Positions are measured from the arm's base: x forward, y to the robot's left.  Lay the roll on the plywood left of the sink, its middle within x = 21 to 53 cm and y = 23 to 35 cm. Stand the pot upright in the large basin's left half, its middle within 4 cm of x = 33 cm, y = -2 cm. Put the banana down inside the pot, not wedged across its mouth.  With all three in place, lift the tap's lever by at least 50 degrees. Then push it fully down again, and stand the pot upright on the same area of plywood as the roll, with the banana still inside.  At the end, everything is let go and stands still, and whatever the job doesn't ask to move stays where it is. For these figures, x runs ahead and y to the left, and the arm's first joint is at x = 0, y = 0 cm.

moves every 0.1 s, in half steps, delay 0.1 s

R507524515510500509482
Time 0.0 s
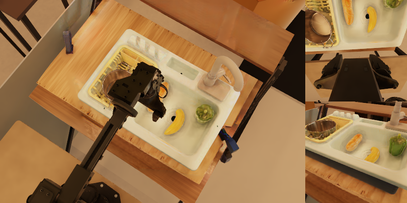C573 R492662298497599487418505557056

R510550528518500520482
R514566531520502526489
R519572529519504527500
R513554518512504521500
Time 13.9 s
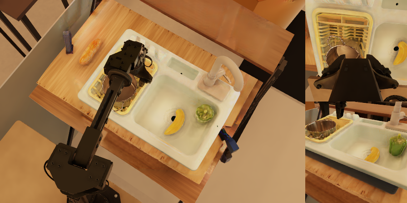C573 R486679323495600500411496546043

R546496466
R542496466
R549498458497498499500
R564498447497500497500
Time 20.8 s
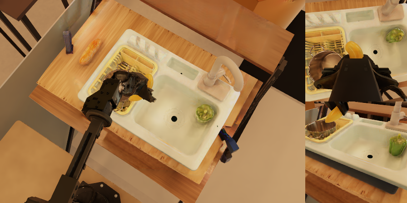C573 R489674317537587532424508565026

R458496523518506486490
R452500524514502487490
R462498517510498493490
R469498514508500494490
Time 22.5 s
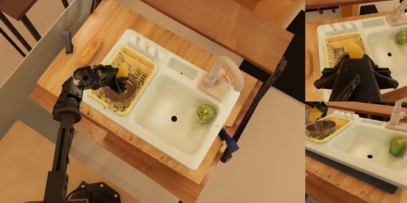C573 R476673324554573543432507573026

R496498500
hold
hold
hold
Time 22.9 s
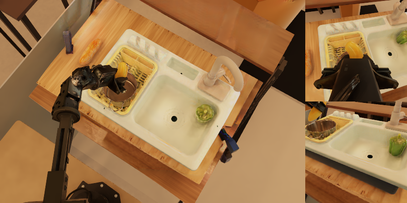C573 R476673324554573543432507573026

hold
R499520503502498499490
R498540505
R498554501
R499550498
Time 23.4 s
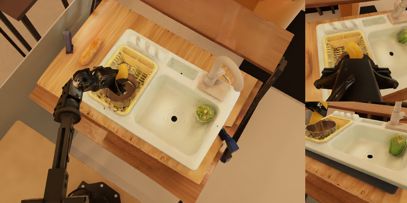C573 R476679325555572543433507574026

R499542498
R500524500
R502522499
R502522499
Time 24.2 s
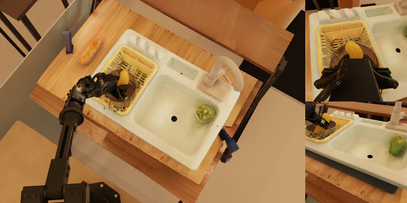C573 R476687324555572543432507573026

R503520497499500503490
R504512498
R504508498500502500514
R502504499500502500511
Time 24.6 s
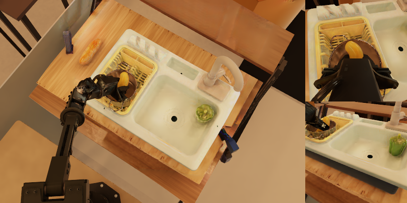C573 R476689324554572544432507573026

R502502499498500501509
hold
hold
hold
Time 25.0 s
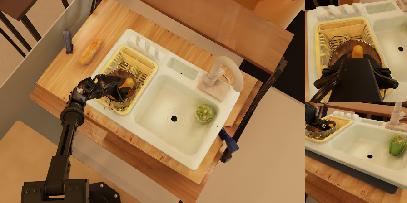C573 R476689325554572543432507573036

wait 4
R502474499
R501446502
R494444505492498512487
R484450509486494522487
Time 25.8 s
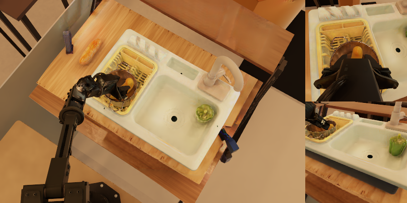C573 R474684325551576541430509571031

R484470509481494526492
R484482509481494526500
R484492509478494525500
R484496509476492526500
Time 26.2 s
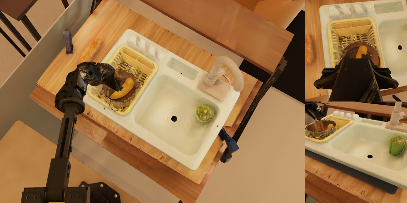C573 R471680326534589531424506565023

R483498510475492527500
R483498510476492526500
R493500508485496515500
R494500505486496513500
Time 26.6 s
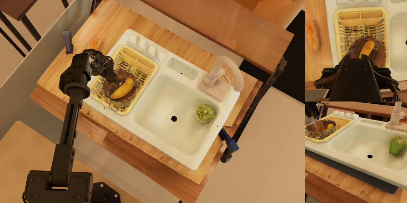C573 R468680328519596519420504560023

R486500504484494518500
R488498508486494517500
R490500507483494516500
R487498506482494519500
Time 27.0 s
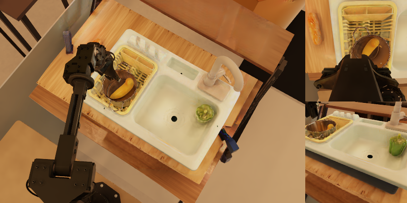C573 R465680328508599508417502556023

R487500506484494518500
R496500506493496510500
hold
hold
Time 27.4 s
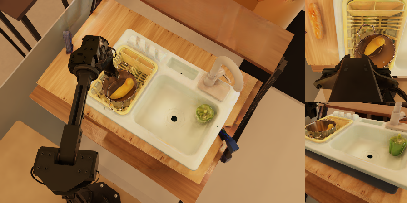C573 R464680329501600501415500553023

hold
hold
hold
hold
hold
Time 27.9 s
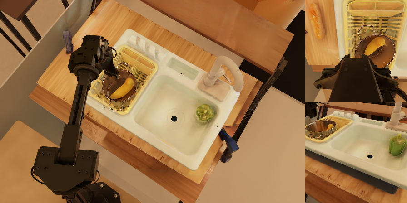C573 R464680329500600501415499553023

R499514498
R499528498
R499532498
R501526497
R501520497
R498520496
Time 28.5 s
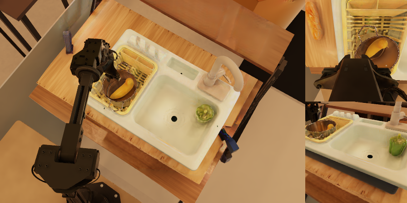C573 R464684329500600501415499553023

R498520496
R499520498
R499520498
R499518498
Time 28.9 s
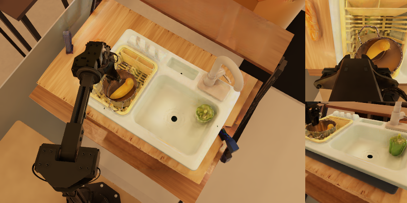C573 R464688329500600501415499553023

R498514496497500499477
R499506498500502500477
R499504498500502500489
R499506498500500500493
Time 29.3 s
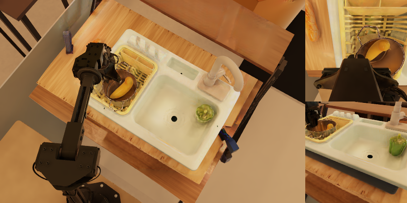C573 R464688329500600501415500553007

R499506498500500500493
R499504498500500500493
R499504498
R499504498
R499504498
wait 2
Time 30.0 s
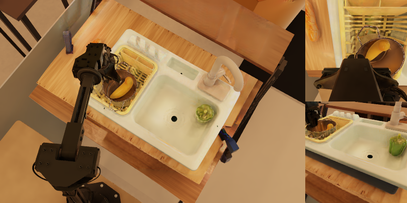C573 R464688329500600501415499553007

hold
R500470500
R500438500
R503400501500502500493
R505376506
R527396501508518499493
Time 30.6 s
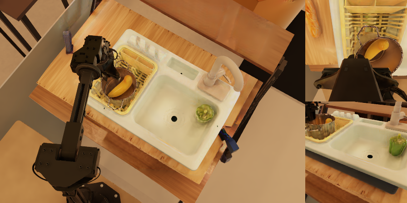C573 R464676329499600496416502554007

R549430496508534499494
R566464486504542498494
R570478486504544498494
R568482485504544498494
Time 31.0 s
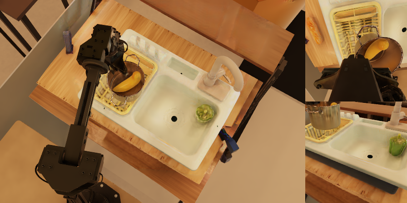C573 R474670327499600498431501572007

R568482485504544498494
R568482485504544498494
R568482485504542498494
R568484485502542499494
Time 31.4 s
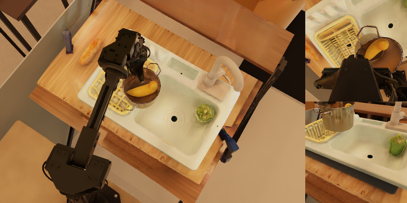C573 R487669325500600500454500589007

R567486483500544500494
R568490485502544499494
R566492486502544499494
R549518487502532499494
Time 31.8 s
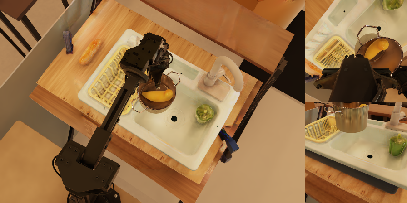C573 R499669322500600500483500599007

R533546490500520500494
R518546492500512500494
R506546495500506500494
R503540497
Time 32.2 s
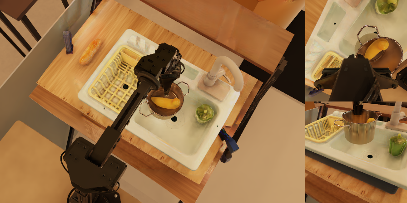C573 R504680321500600499492501600007

R501536497
R502528499
R502520499
R502516499
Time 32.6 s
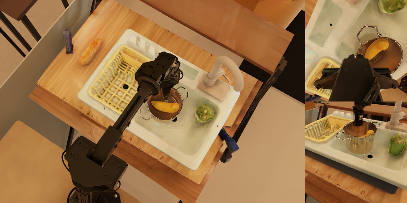C573 R503687321500600499492501600007

R502510499
R502506499
R503506501
R503506501
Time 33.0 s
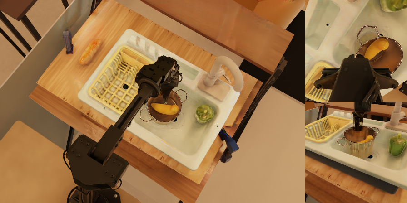C573 R503690320500600500492500600007

R503508501
R503508501
R502506499500502500516
R502504499500502500516
